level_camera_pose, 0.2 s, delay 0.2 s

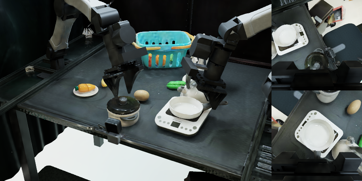R 257 587 949, -29 96 -4, -15 0 99, 50. L -49 549 954, 29 88 -39, -79 -1 -62, 51. Camera 656, 0 49 87, 100 1 0
R564647487471596496485500599050 L488637488529588461421499438051

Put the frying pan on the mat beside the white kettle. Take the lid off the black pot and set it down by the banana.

R563648487470595496486500599050 L489640487530587461421499439051
